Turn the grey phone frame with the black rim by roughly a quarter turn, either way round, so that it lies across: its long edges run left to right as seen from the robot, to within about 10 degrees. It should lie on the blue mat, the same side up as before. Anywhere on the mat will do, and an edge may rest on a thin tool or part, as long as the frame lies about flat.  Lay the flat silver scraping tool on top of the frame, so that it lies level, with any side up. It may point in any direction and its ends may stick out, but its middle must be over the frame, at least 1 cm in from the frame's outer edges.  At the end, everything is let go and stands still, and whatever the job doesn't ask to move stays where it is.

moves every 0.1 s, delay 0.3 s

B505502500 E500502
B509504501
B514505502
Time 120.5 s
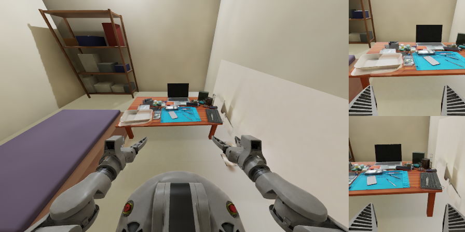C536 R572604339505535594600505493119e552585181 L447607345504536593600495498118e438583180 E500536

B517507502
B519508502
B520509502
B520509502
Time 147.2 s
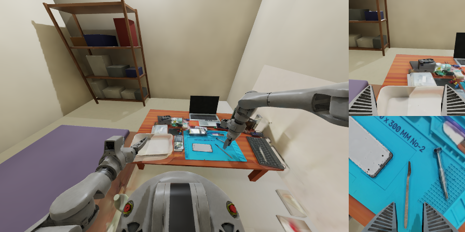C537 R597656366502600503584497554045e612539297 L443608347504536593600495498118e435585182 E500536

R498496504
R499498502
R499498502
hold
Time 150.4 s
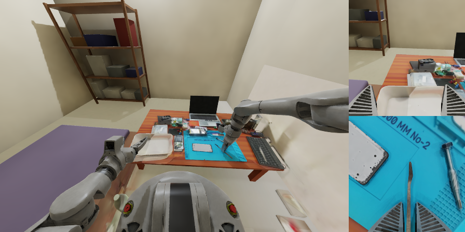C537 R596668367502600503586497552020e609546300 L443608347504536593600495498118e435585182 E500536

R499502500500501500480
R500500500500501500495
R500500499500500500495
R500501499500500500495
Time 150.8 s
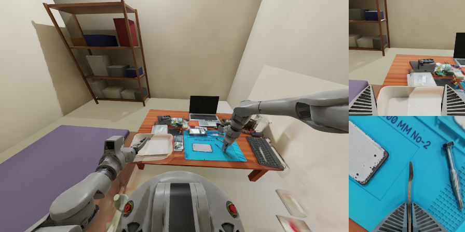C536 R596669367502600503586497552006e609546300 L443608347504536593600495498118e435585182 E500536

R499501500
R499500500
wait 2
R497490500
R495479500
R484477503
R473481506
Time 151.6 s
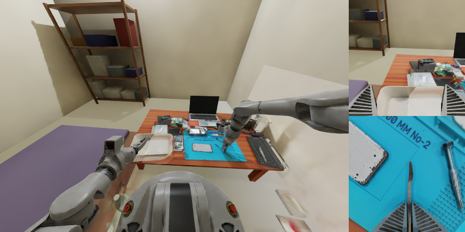C536 R595669367502600503586497552005e608546300 L443608347504536593600495498118e435585182 E500536

R466490506
R465496506
R474499503
R474500501
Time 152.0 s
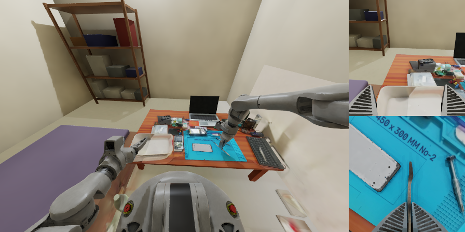C537 R587661369501600503586497551005e607543302 L443608347504536593600495498118e435585182 E500536

R469500503
R474501501
R474501501
R472500502e480498511
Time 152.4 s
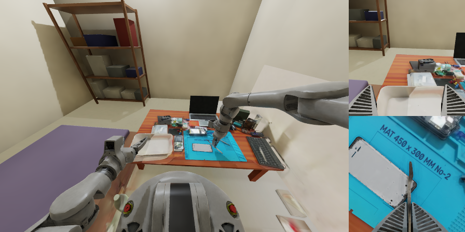C536 R575660372501600504586497551005e601544306 L443608347504536593600495498118e435585182 E500536

R474500502e481496511
R480501506
R484505505
R487508502
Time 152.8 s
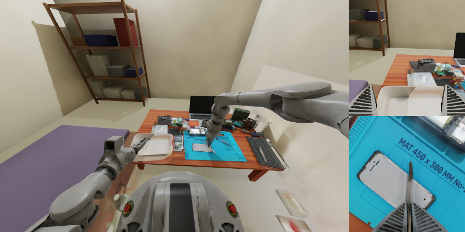C537 R564661372501600502586498551005e594545310 L443608347504536593600495498118e435585182 E500536

R488507501
R493504500
R496505499e496496503
R498506499e496495503
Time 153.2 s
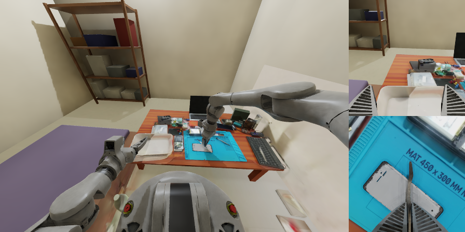C536 R558662374502600503586497551005e589546313 L443608347504536593600495498118e435585182 E500536

R496502504
R496503503
R498506500
R500507498
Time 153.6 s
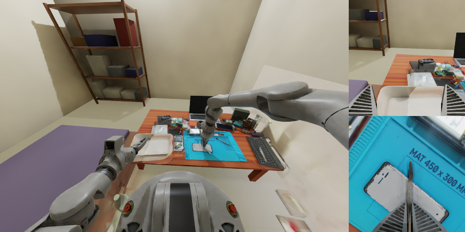C537 R557665374502600503586497551005e587546313 L443608347504536593600495498118e435585182 E500536

R501505498
R502502499
R502501499
R502501499
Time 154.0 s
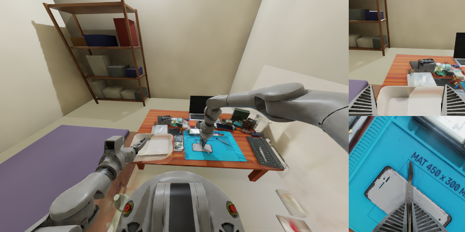C537 R555666375501600503586497551005e586547314 L443608347504536593600495498118e435585182 E500536

hold
hold
hold
hold
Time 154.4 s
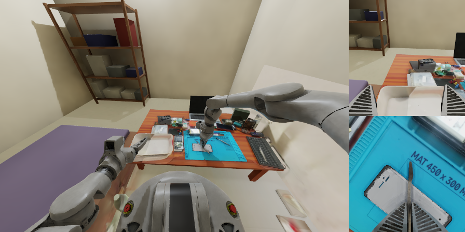C537 R556667375502600503586497551005e585547314 L443608347504536593600495498118e435585182 E500536

R500502500
R500503500
R500502500500500500521
R500501500500500500521
R500501500500500500516
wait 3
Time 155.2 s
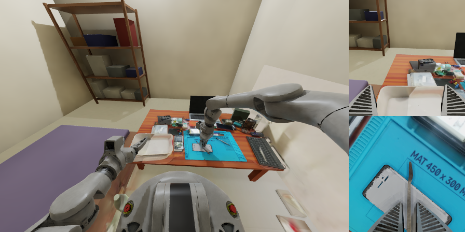C537 R556667375502600503586497551023e585547314 L443608347504536593600495498118e435585182 E500536

hold
R500492500
R500483500
R500468500500500500516
R499458501500500501516
R500452502500501501528
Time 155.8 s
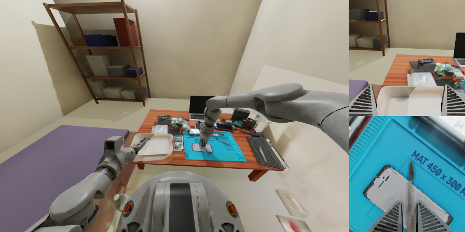C537 R556666374502600503586497552024e586546314 L443608347504536593600495498118e435585182 E500536

R500449503500501500521
R500468503501500500511e503476501
R500487502e501486500
R499495502
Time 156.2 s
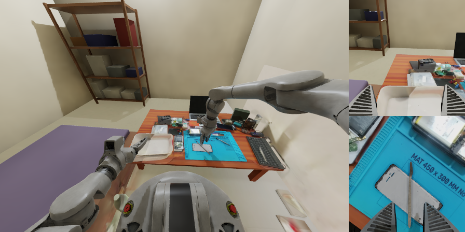C537 R556651374501600502586498551053e589538314 L443608347504536593600495498118e435585182 E500536

R497496502
R499498501
R499498500
hold
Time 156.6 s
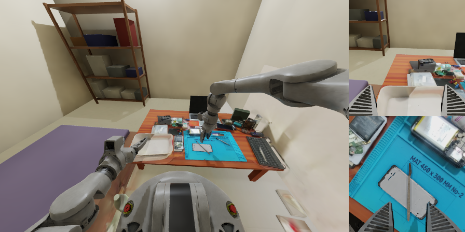C537 R556646374502600503585497552058e590533314 L443608347504536593600495498118e435585182 E500536

hold
hold
hold
hold
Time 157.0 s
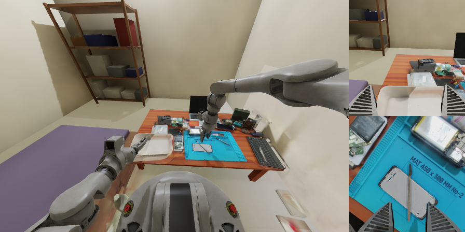C537 R556645374501600503586497552058e590533314 L443608347504536593600495498118e435585182 E500536

hold
hold
hold
hold
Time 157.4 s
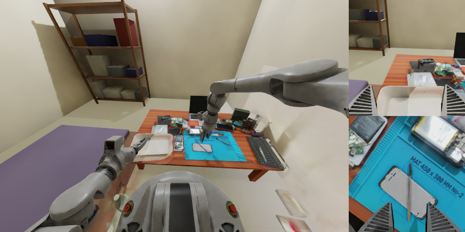C537 R556645374501600503586497552058e590532314 L443608347504536593600495498118e435585182 E500536

hold
hold
hold
hold
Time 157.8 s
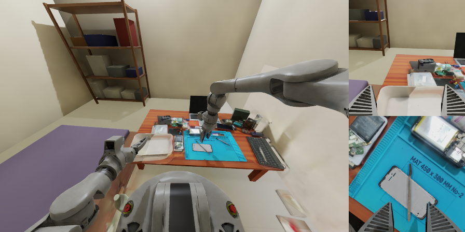C537 R556645374501600503586497552058e590532314 L443608347504536593600495498118e435585182 E500536

hold
hold
hold
hold
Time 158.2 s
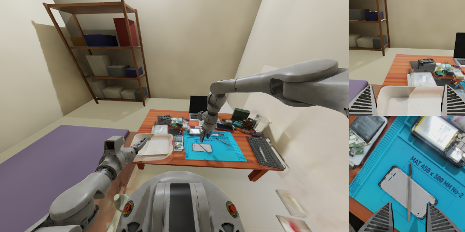C537 R556645374501600503586497552058e590532314 L443608347504536593600495498118e435585182 E500536

done
